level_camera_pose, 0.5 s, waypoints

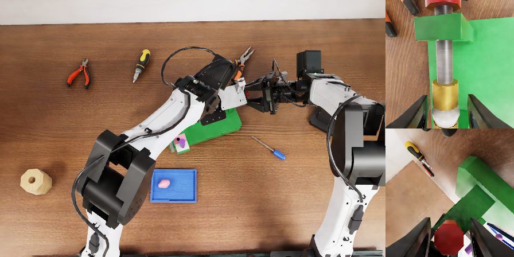R 139 804 412, -90 41 15, 21 70 -68, 37. L 48 800 377, 16 92 36, 30 30 -91, 35. Camera 883, 0 93 36, 100 1 0
R535701353410541515521570432037 L512700344516592536530530409035

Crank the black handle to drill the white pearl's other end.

R534700352411543516522570432038 L511699344516592536529530409036
